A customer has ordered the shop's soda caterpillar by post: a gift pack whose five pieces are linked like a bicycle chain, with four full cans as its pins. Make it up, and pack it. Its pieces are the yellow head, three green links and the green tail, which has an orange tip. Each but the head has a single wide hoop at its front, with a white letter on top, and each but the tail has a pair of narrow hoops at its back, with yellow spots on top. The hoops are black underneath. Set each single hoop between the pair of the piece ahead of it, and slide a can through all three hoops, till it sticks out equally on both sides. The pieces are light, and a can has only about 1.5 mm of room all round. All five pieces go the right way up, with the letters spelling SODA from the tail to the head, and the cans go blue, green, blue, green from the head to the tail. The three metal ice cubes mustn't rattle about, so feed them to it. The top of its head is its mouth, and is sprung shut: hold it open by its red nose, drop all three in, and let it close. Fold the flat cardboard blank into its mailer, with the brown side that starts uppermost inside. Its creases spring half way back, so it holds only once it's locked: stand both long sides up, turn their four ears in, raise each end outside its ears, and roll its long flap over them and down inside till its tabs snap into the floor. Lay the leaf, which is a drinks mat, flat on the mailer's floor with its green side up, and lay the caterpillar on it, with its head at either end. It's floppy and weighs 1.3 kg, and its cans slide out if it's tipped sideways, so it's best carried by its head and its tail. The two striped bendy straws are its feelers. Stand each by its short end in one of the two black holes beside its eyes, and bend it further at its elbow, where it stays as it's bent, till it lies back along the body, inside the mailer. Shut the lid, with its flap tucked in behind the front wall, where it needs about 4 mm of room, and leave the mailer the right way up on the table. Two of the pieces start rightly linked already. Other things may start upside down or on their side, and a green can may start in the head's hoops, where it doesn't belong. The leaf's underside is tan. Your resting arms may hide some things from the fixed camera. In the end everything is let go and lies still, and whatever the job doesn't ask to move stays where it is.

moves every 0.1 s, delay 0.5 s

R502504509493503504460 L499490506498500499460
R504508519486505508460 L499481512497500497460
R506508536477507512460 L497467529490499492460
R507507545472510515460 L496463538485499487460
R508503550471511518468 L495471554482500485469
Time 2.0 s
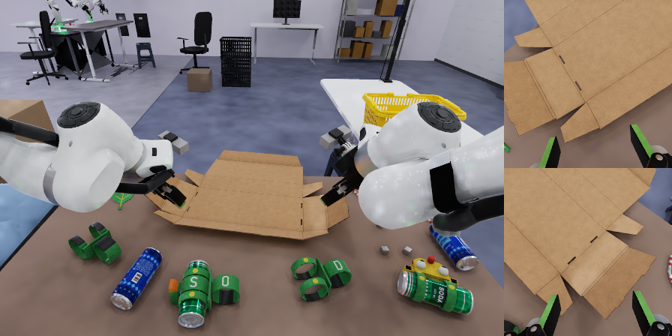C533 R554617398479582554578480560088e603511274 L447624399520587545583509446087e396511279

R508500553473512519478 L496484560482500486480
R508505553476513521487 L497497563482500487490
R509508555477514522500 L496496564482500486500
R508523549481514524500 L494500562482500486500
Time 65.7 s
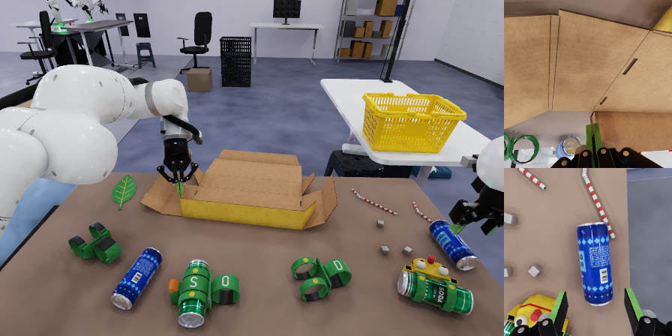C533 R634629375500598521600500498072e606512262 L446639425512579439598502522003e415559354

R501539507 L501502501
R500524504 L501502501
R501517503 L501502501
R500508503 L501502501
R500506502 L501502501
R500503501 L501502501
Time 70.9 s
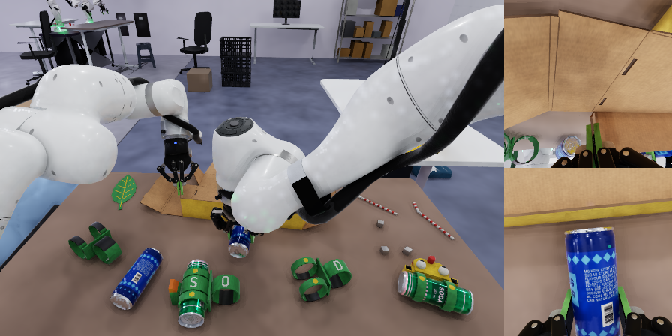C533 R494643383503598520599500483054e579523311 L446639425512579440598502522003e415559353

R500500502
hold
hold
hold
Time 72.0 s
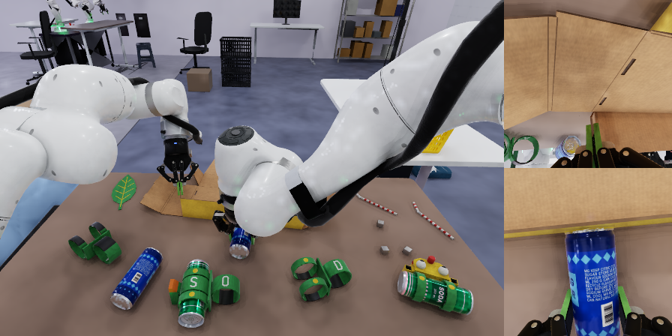C533 R495648386503598521599501483054e577525314 L446639425512579440598502522003e415559353

R500500500499500499507 L500499500499500499506
L499488507
L498478514
R500488498 L498458525506502492500
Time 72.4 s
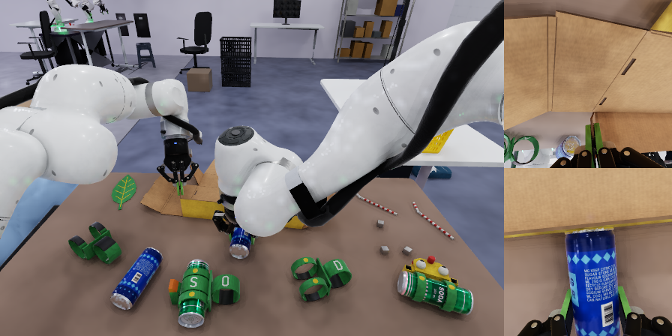C533 R495648386503598521599501483057e577525315 L446640425511579440598502521010e415559354

R500476497 L498447530513505484500
R509457507502499504500 L497450542520508479510
R519449516503498507500 L497464550523510477510
R532454527505497512466 L500502558524510476508
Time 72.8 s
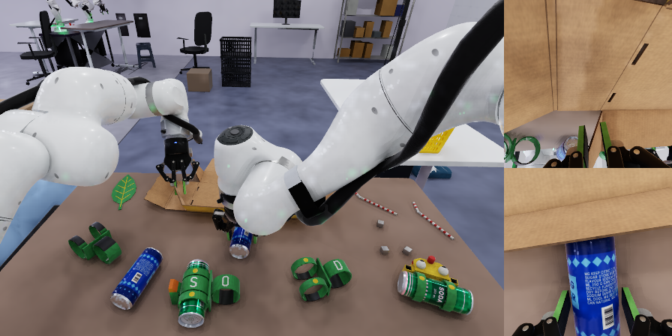C533 R495648387504598521599500483066e577525314 L446638427511579440598502521021e415560354

R535462530506496515466 L499523558525510477500
R538476535506496517468 L500533542521508483500
R542483538505496516479 L502534525516506488500
R541491541502496514489 L503518508508504494500
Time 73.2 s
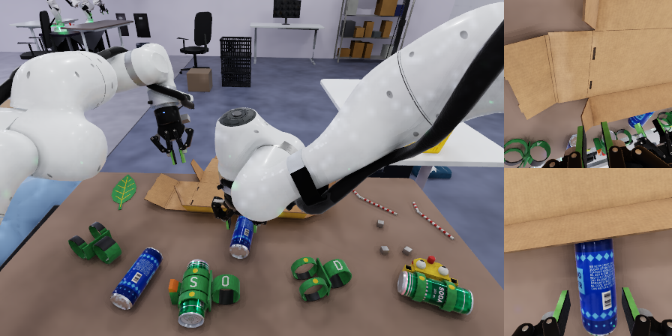C533 R497632391498597524599505484066e582520308 L445617446529588461596471506032e408560355

R541494541500496513500 L501503502502501497500
R541498542497495511500 L500493498
R540501543495494510500 L501495499
R540504544491494508500
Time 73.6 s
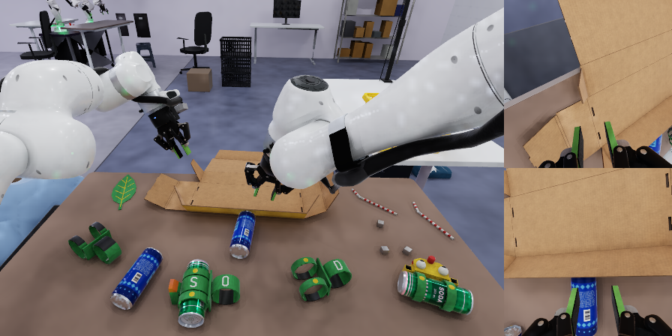C533 R513620406476592532596528491034e591515300 L444630464547586483585450482032e403560356

R540506544490494508500
R539514542488494506500
R537521540486494506500
R529523534488495504500
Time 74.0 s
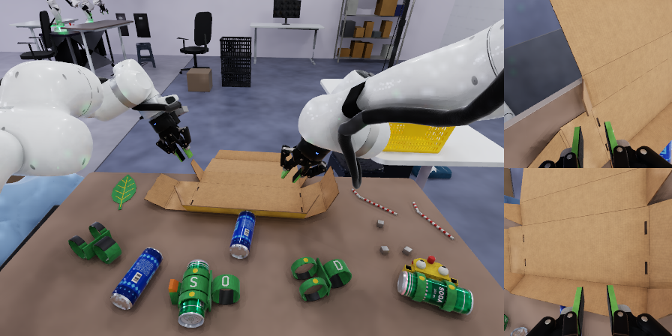C533 R529619422462588529591541494032e595517305 L444631465549586485584449480032e403559356

R524519530491496503500
R511508513496497501500
R501500503
R497496498
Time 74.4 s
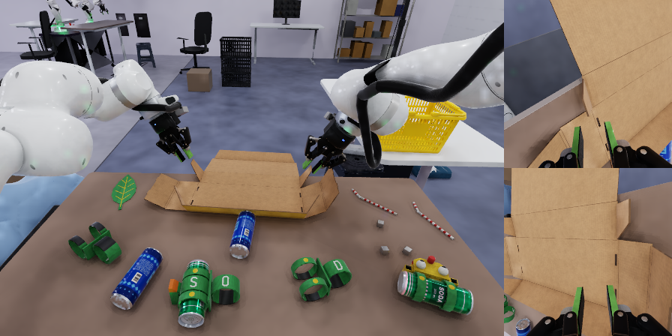C533 R547624439452587512587549494032e602525322 L444631465549586485583449480032e403559356

R498498498
hold
hold
hold
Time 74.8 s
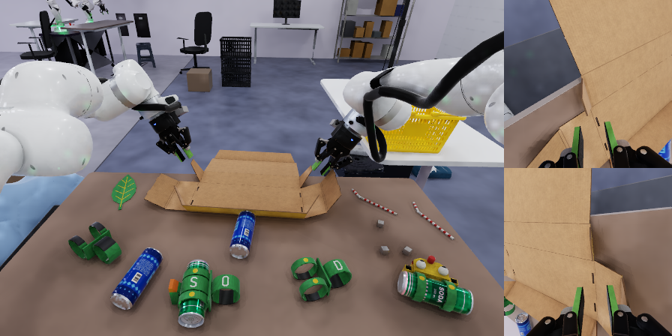C533 R556631449449586500586551493032e606538336 L445630465549586484583448480032e403559356

hold
R503500513498498501500
R505500526497497503500
R507502536496495504500 L499500511500494500500
R507503535496495504500 L499500522500489500500
R495510519497497502500 L505512516501493500500
R486519506 L513523503
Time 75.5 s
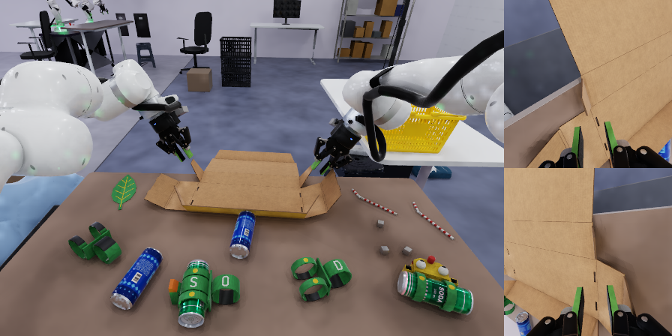C533 R555631449449586500586551493032e606539337 L445630465550585484583448480032e403559356

R481525496 L517526496
R485522498 L514522498
R494511500500500497482 L506511499500500502481
R497503501500500494482 L502503500501500503481
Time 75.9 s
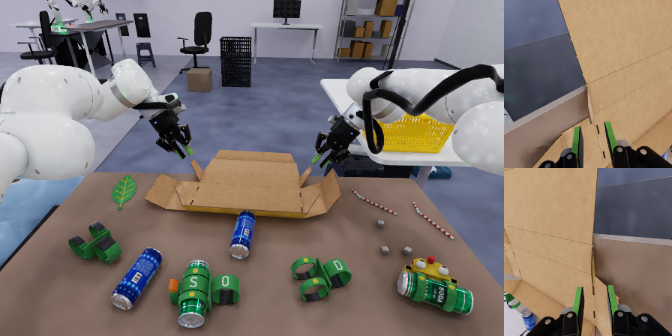C533 R558632460444583493583556495032e607554348 L444631470551585489585448488032e403562357

R497497501500500492485 L500497500501500505485
R497497499499500493495 L500498499501500505500
R500500499499500496500 L500500499500500503486
L499501500500500501486
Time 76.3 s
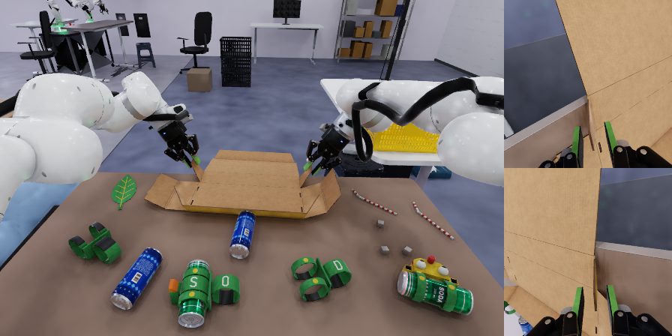C533 R552641460445583492583555495031e604559350 L450640469551585489585448488030e405564357

L498501501500500501490
hold
hold
hold
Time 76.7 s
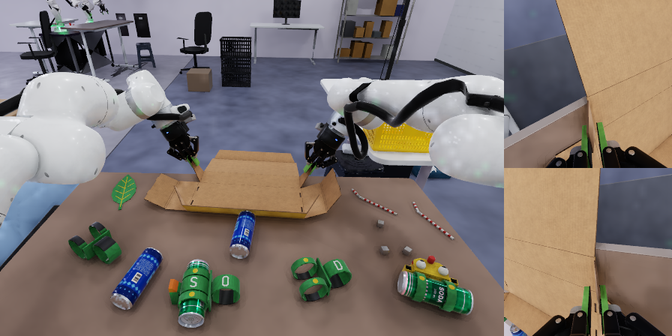C533 R550640460452588492588547495014e601559350 L451640469547588490587452488011e407563357

hold
hold
hold
hold
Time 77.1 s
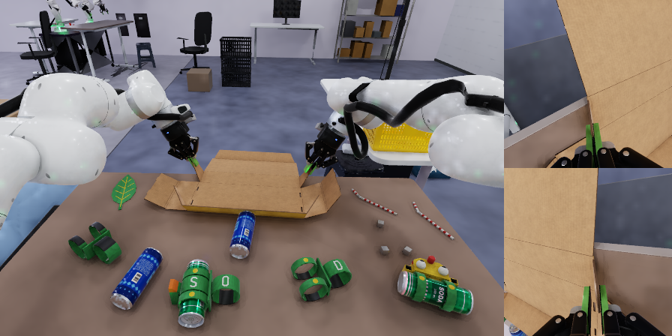C533 R550640460453588492588547495014e601559350 L451640469546588490587453488003e407564357

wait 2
R500499499501499500500 L499499498504500499497
R500497497502497500500 L499497496509500499497
R500495495503494499500 L500496493514499498496
R500494493503493498500 L502495490516500498497
R499495492503493498500 L502496489517500497497
R498496491503494498500 L501496489517500497496
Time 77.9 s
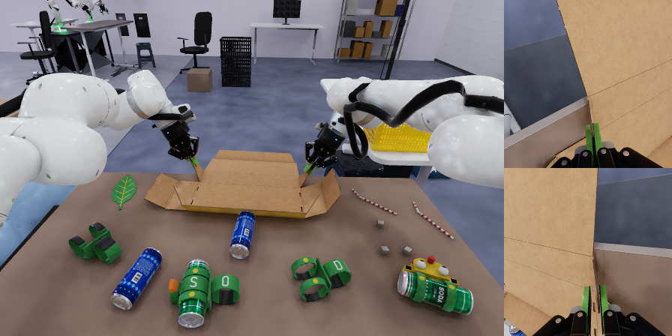C533 R550640460453588492588547495014e601559350 L451640469546588490588453488003e408562356

R499496491504494498500 L501496489516499497496
R499496491504494497500 L501497489516500498496
R499497490504494496500 L501497490517500498496
R499498490504494496500 L501497489517500497497
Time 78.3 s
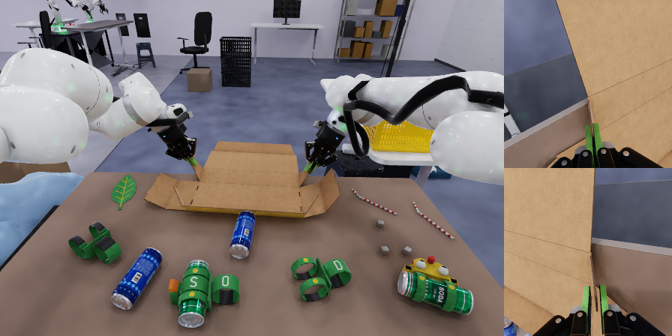C533 R550638459455589491589545504014e600556349 L450638468547588508587455478003e408546348

R499498490503494496500 L500498489517500497497
R500499491503495496500 L500499490516500497497
R500499495502497497500 L501499493510500498497
R500500494502497497500 L501500494509500498497
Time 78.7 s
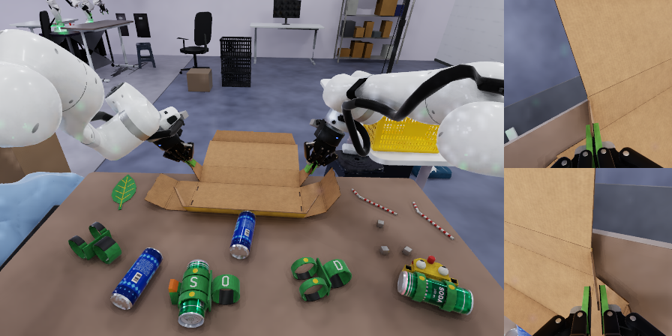C533 R550637455460591492590541514014e600551346 L450636464549583528586460468003e407535339

R501500493502497497500 L501500494510500498497e485500501
R500500493503497497500 L500500493511499498496e484500501
R499500493503497497500 L501500494510499499497
R500501494502497496500 L501500495511500499497
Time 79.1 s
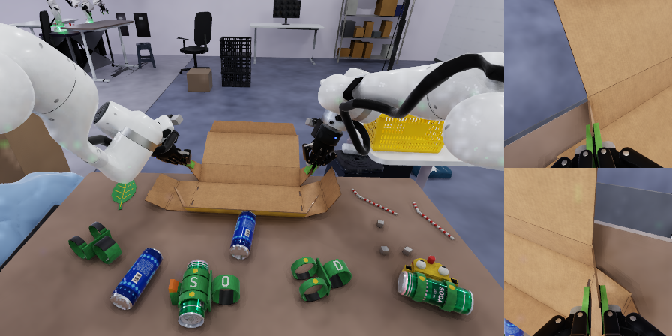C533 R549636452466594493591535523014e599547344 L449636461551573546585466460003e404531334

R500501496501498498486 L502500497507500499497
R500500498501500499486
R501501499500501500489
hold
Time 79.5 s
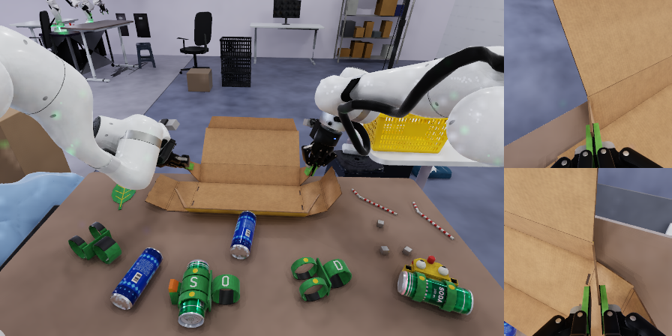C533 R549636450470595494591531528014e598544342 L449636458552565555584470455003e399530334

hold
hold
L501500500500500499518
L501500500500500500518
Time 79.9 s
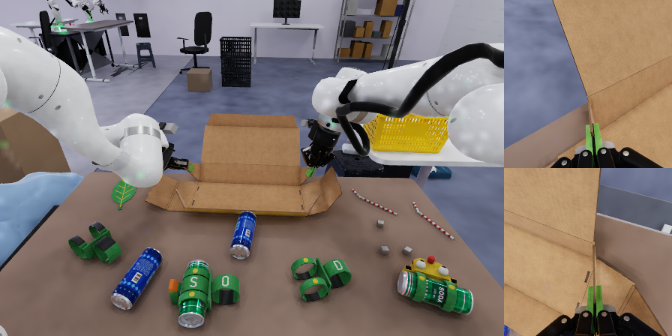C533 R549636449473596495591527530004e597543340 L449636457553560560584473453003e398530334

L501500500500500500517
L499499501500500500506
L496488502
L493478503
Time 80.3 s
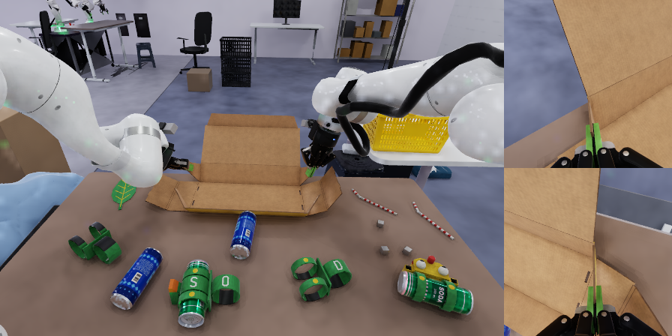C533 R549636449473596495592527529004e597543340 L449636457553560560584473453004e398530334

R500500497505499500497 L492466502499505502500
R500501494510499499497 L494465499497511504500
R499501492513500499497 L495473499495519504512
R499500491513500499497 L495481499495524504512
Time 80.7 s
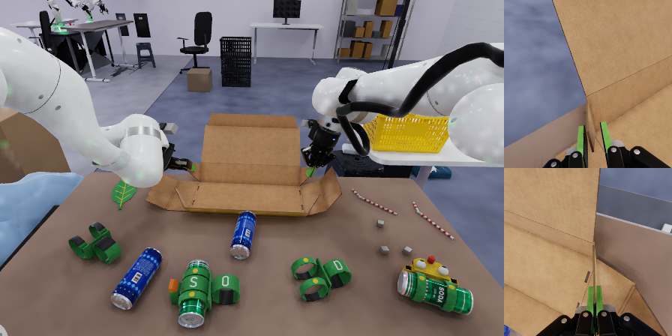C533 R549636449473596495592528529004e597542340 L449635457553560560584472453021e398530333

R499500494513500499497 L496486501496526503509
R499501494513500499497 L499483503498526501500
R499501494513500499497 L501484505499526498500
R499501494512500499497 L498486507499526497500
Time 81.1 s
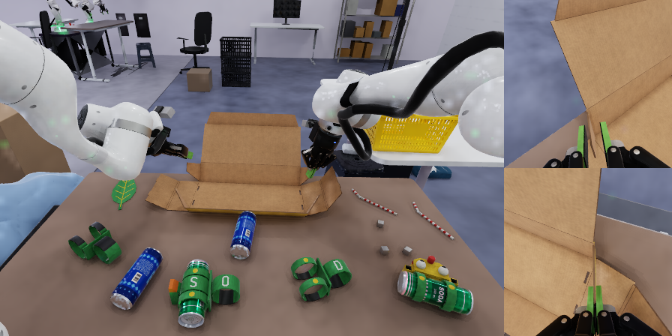C533 R549636447474596505592523533004e597537335 L448621458559564550577475441024e396526329

R498500494512500499497 L497497510500525495500
R498500495513500499497 L499506510501525493500
R498501495513500499497 L500515508502524490500
R499502494513500499497 L500515505502524489500
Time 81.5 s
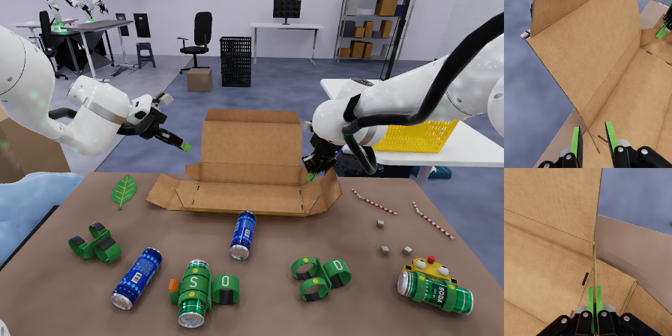C533 R549637444475594523592516536004e597529327 L447615458572566522550473417034e392531333

R499502496512500498497 L499511504503519490500
R498502496513500498497 L500510504502515492500
R498500498508500499497 L501504502502508496500
R498499499 L501500502501503499500
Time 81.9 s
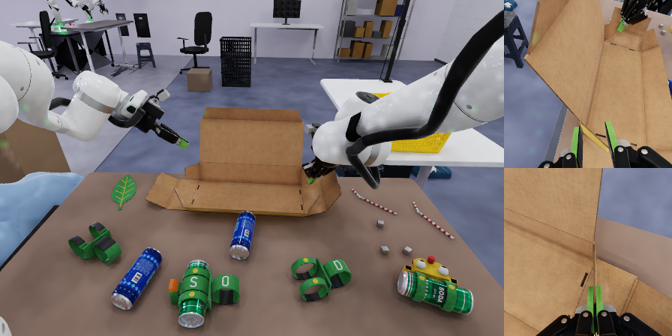C533 R549638442476589539592508538004e596526322 L447617461581558495514471405034e386547347

R500496503 L500496500
R499496504 L500497499
R498498502
R498498502
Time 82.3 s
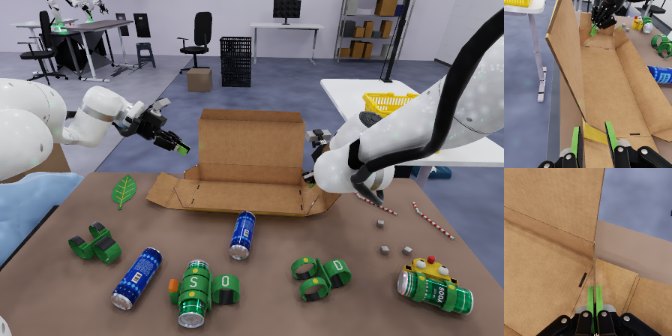C533 R549640440478583551592501539004e594525321 L446622461585548479491473404034e384565357

R498498502
R498498502
R498498502
R498498502
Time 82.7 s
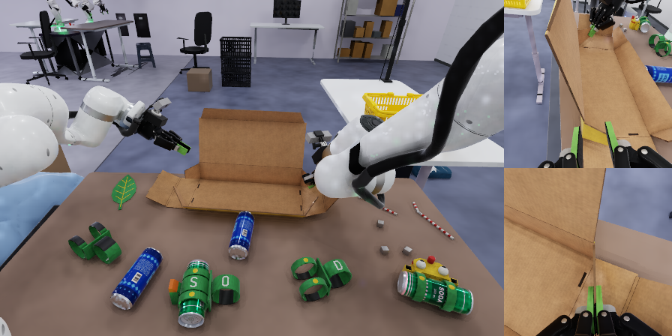C533 R549640440478582552592500538004e594524320 L446622462585548478490474404034e385568358

R499499501
hold
hold
hold
L501502503498499494500
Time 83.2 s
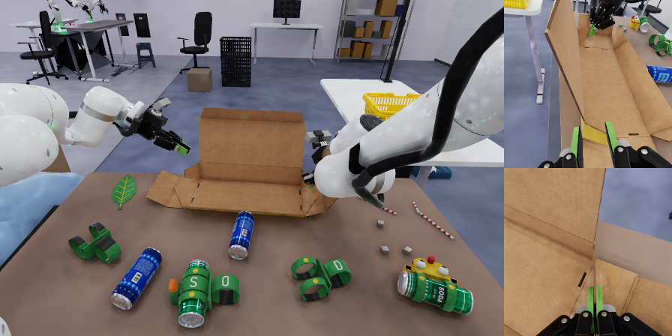C533 R549639440478582552592500539004e594524320 L446622462585548478490474404034e385568358

L503503506496497489500
L502506509496496485500
L502505509496496485500
L514503503498499491500
L525506497
L531506495
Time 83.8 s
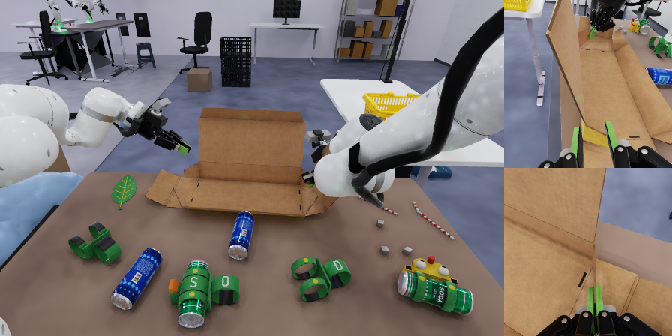C533 R549639440478582552592500539004e594524320 L447622462587544479490473404034e384570359

L527505495
L511503497
L502501499
L498498501500499500466
